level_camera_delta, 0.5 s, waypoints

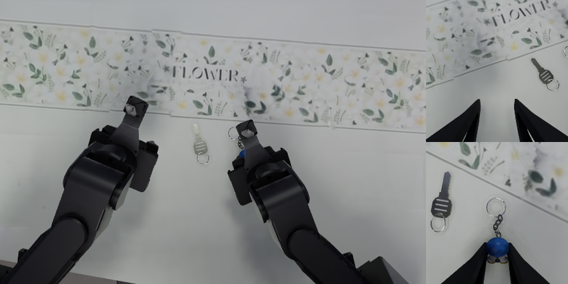R 81 765 33, -19 90 40, 92 2 39, 25. L -110 702 58, 18 89 41, 92 0 -39, 41. Camera 778, 2 100 8, 100 -2 0

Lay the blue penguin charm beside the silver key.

R500498500499500500516 L499500500500501499502
